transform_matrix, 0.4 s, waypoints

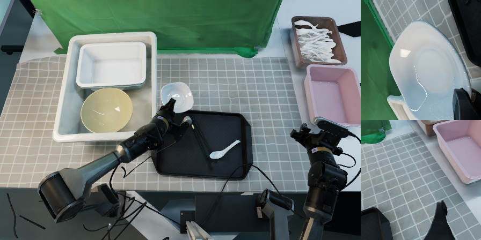R 218 -387 275, 74 -32 -59, -39 -92 0, 53. L 315 84 194, 68 -19 -70, -58 44 -68, 5. Camera -26 43 943, 38 0 -93, 2 -100 1
right matrix: 0.545 -0.393 0.740 0.218 -0.230 -0.919 -0.319 -0.387 0.806 0.004 -0.592 0.275; gripper: 0.053
left matrix: -0.443 -0.581 0.683 0.315 -0.876 0.441 -0.193 0.084 -0.190 -0.684 -0.704 0.194; gripper: 0.005

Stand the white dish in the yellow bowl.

right matrix: 0.545 -0.393 0.740 0.218 -0.229 -0.919 -0.320 -0.387 0.806 0.004 -0.592 0.275; gripper: 0.054
left matrix: 0.285 -0.670 0.685 0.342 -0.948 -0.305 0.096 0.198 0.144 -0.677 -0.722 0.225; gripper: 0.000
